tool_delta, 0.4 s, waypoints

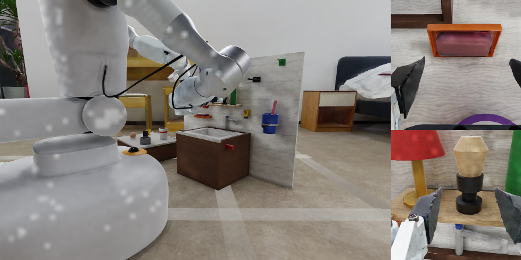R 128 41 1090, 64 0 77, 77 0 -64, 50. L 17 93 1241, 39 85 36, -69 1 73, 81. Camera 448, 0 18 98, 100 0 0

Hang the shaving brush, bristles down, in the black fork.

R502502531500500500501 L500500500500500500499
